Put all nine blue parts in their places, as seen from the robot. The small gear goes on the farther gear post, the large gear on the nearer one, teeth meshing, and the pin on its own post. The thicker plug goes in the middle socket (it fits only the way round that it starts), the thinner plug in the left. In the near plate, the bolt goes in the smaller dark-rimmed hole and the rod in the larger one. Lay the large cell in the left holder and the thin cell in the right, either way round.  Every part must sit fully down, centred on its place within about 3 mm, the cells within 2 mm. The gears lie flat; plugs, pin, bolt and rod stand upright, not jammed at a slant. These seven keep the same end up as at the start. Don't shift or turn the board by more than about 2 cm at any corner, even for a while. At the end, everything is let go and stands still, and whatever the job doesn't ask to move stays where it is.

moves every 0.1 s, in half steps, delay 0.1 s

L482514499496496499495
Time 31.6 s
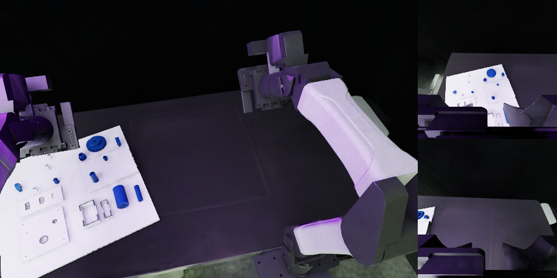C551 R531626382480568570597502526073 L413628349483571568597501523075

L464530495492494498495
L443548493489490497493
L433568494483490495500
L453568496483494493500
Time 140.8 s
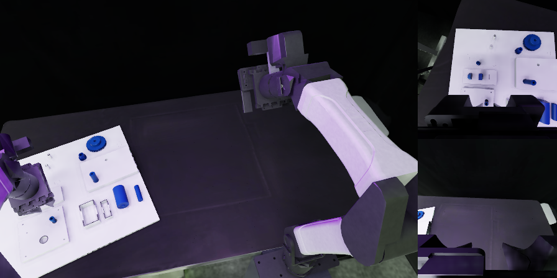C551 R531626382480568571597502526073 L400660329479590538587499549026

L560498545493508496500
L555506548493506496500
L547504552494502498500
L542498554498502499500
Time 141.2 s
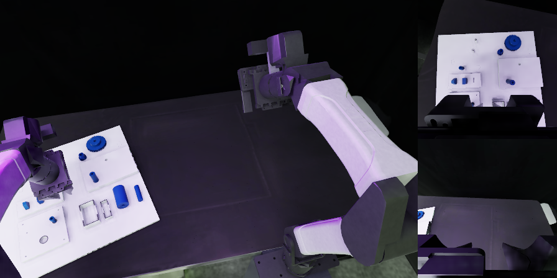C551 R531626382480568571597502526073 L410661337484591538591499541026

L525496541
L520498537502498501505
L517500534502498501505
L518500539
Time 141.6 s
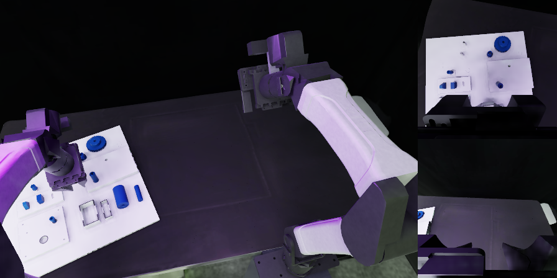C551 R531626382480568571597502526073 L415661342485591538592499539031

L516498536
L511496534502500501500
L508496530
L508498530
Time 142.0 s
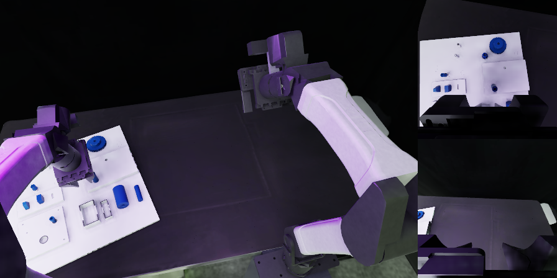C551 R531626382480568571597502526073 L417662345486591538593499538031

L510498528502500501500
L511500526
L510498528
L507498525501500502500
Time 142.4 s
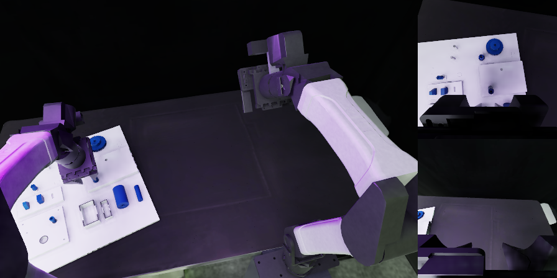C551 R531626382480568571597502526073 L420663347486591539593499536031

L504496522
L499496518
L497496516
L498496514
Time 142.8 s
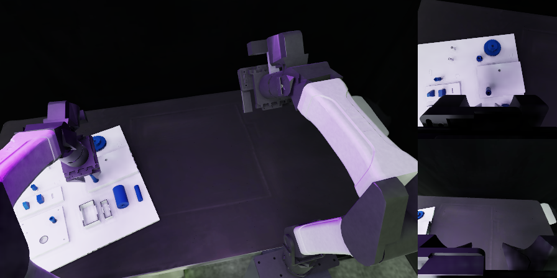C551 R531626382480568571597502526073 L420663348486591539593499536031

L498496514
L499498510
L500500506
hold
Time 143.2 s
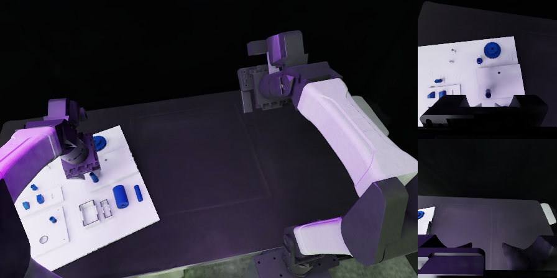C551 R531626382480568571597502526073 L420662350485591539593500536031

hold
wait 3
L496510507
L491520516
L490522518
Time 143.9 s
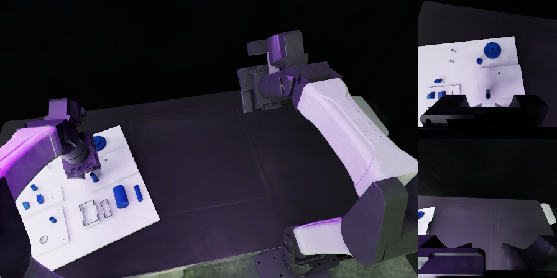C551 R531626382480568571597502526073 L420663351485591539593500537031

L490522518
L493516517
L492514514
L492516512
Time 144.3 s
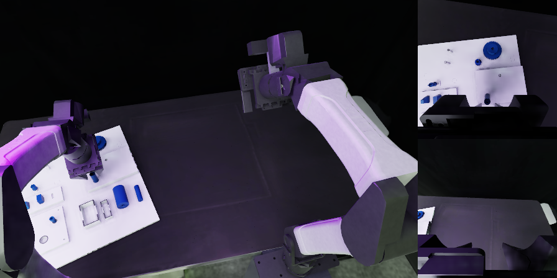C551 R531626382480568571597502526073 L419667353485591538593500537031

L493518508
L492522506
L494520500
L492518498
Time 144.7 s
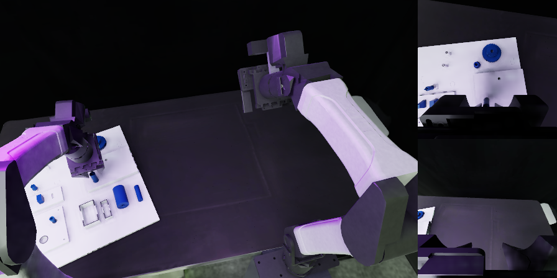C551 R531626382480568571597502526073 L419668355485590540593499537031

L493518494
L494518492
L495518488
L496516486
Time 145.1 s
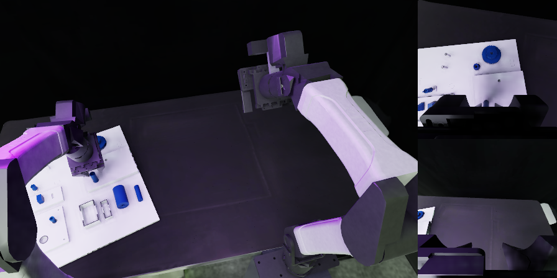C551 R531626382480568571597502526073 L419668356485590541593499537031

L496516486
L496516486
L496516486
L498514487
